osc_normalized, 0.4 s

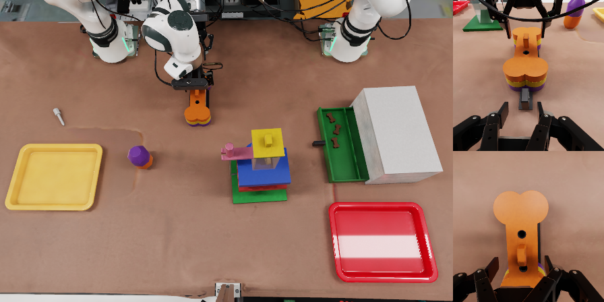R 255 -125 96, 0 0 -100, 3 -100 0, 80. L 79 -129 68, 74 2 -67, 2 -100 -1, 50. Camera 874 25 1039, -35 -3 -93, -1 100 -2

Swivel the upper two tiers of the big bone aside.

[0.001, -0.001, -0.005, 0.000, 0.000, 0.000, -0.82, 0.001, 0.000, 0.003, 0.000, 0.000, 0.000, -0.15]
